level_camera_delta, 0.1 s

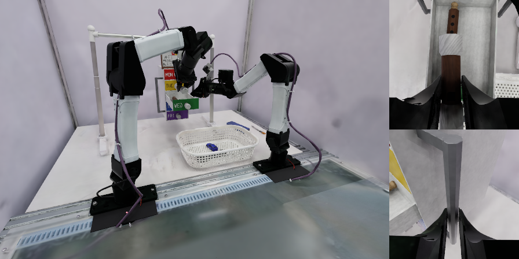R -7 220 1000, -90 0 44, 44 0 90, 12. L -59 153 805, -32 58 75, 93 2 38, 23. Camera 456, 0 40 91, 100 0 0

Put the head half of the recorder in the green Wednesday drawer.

R500500500500500500488 L513496528501505497477
